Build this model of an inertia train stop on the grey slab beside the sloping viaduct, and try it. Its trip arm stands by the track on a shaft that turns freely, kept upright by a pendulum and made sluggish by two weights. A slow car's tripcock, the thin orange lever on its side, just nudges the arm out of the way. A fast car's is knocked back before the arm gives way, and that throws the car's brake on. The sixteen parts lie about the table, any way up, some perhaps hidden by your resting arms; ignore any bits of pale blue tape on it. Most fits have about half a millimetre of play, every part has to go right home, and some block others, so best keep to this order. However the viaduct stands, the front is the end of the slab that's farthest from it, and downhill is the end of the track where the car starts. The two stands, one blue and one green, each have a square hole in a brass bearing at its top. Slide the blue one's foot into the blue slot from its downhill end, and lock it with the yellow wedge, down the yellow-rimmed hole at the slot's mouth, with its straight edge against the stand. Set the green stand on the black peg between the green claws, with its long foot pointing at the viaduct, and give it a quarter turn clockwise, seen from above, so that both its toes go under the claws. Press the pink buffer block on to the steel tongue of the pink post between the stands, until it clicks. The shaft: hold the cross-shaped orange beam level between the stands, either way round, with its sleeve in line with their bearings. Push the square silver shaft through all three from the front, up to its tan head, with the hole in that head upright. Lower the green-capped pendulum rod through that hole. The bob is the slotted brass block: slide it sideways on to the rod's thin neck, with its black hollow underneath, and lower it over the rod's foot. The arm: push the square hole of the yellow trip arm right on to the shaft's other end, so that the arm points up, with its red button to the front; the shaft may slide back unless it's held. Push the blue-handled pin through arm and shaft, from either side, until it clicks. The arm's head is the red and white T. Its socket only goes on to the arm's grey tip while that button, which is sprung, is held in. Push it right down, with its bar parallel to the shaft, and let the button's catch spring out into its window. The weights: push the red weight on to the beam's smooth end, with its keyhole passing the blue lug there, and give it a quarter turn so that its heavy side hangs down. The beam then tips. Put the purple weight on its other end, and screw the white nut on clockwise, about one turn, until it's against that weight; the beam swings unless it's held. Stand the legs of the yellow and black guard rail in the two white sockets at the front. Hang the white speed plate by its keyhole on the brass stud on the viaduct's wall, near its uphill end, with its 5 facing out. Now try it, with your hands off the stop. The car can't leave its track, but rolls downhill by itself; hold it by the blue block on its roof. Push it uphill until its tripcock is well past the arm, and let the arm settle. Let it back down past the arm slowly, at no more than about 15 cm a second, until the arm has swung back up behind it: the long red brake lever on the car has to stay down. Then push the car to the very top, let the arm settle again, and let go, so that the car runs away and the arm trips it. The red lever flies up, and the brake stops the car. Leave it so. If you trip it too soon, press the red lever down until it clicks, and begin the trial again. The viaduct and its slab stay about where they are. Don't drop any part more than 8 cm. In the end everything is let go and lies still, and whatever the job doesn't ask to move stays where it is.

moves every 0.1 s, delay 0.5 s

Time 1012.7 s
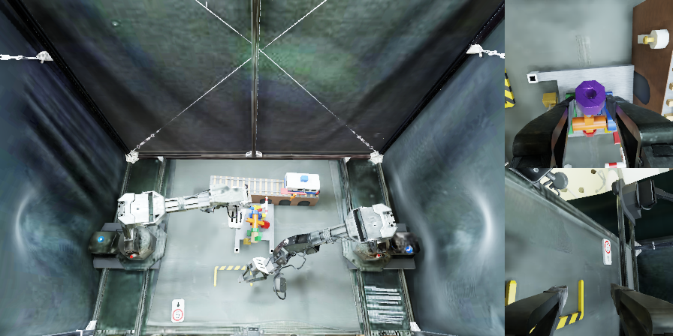C564 R493784268427546449554584500044 L484770326480598501504500600030

L500497496
L500497497
L500497498
L500497499
L500497499
L500498499
L500498499
L500498499
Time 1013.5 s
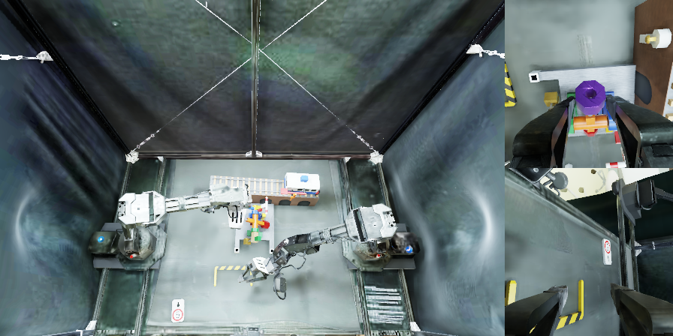C564 R493784268427546449554584500044 L484770326480598500503501600030

L500498499
L500498499
L500498499
L500498499
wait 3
L499502500500500499490
L499505500
L498507499500500499490
L499509499
L501508499
L501507499
L500506499
L499506500
L499506499
